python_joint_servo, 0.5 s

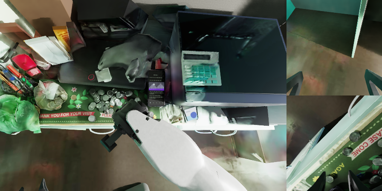R joints -76 -42 70 75 14 -5 97, 708 -247 83, 0 0 -100, 90 43 1, 32. L joints -6 9 1 -98 1 40 0, 594 299 -233, 78 8 -62, -1 -99 -14, 89. Torso joints -342. Base. Camera 678 -233 590, 22 -18 -96, -33 -94 10
right.servo_j([-1.323, -0.728, 1.214, 1.312, 0.248, -0.089, 1.694])
right.gripper.move(0.032)
left.servo_j([-0.105, 0.160, 0.013, -1.703, 0.012, 0.707, 0.004])
left.gripper.move(0.089)
torso.move(-0.342)
base.move(0.000, 0.000, 0.000)

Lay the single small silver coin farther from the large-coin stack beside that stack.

base.move(0.013, 0.001, 0.037)
